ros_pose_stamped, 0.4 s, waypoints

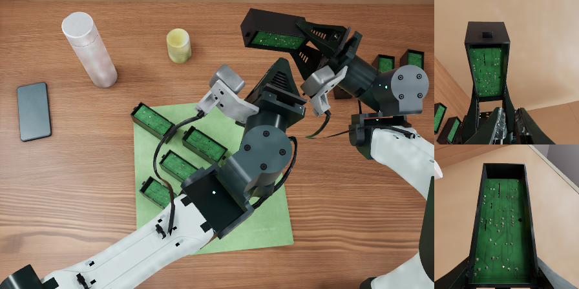R 436 -92 324, 50 83 25, 11 -35 93, 40. L 349 -52 362, 96 -27 -1, -7 -30 95, 5. Camera 45 49 863, 35 -1 -94, -2 -100 1
right_pose: {position: {x: 0.4359, y: -0.0921, z: 0.3236}, orientation: {x: 0.247, y: 0.561, z: 0.784, w: 0.105}}
right_gripper: {position: 0.0399}
left_pose: {position: {x: 0.3492, y: -0.0522, z: 0.3615}, orientation: {x: 0.627, y: 0.335, z: 0.509, w: 0.485}}
left_gripper: {position: 0.0050}

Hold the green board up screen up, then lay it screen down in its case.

right_pose: {position: {x: 0.4289, y: -0.0879, z: 0.3686}, orientation: {x: 0.213, y: 0.553, z: 0.794, w: 0.134}}
right_gripper: {position: 0.0292}
left_pose: {position: {x: 0.3688, y: -0.0524, z: 0.3573}, orientation: {x: 0.630, y: 0.340, z: 0.517, w: 0.469}}
left_gripper: {position: 0.0040}
